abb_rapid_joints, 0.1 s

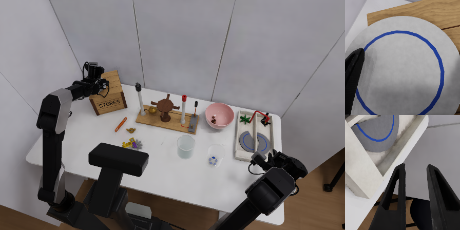R joints -40 108 -36 -43 36 -88, 374 -518 110, 91 -1 -42, 39 -35 85, 19. L joints -2 125 -98 11 28 -8, 549 381 161, 70 43 -57, 40 -90 -20, 98. Camera -138 -195 965, 57 14 -81, 24 -97 0
T_ROB_R: MoveAbsJ [-40.1,107.6,-35.6,-42.7,35.8,-88.5], vmax, fine, tool0;
T_ROB_R: g_MoveTo 19.4;
T_ROB_L: MoveAbsJ [-2.5,125.4,-98.4,11.1,28.2,-8.1], vmax, fine, tool0;
T_ROB_L: g_MoveTo 97.6;

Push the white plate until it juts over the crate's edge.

T_ROB_R: g_MoveTo 20.4;
T_ROB_L: MoveAbsJ [-3.3,125.8,-102.0,13.7,27.8,-8.7], vmax, fine, tool0;
T_ROB_L: g_MoveTo 98.0;
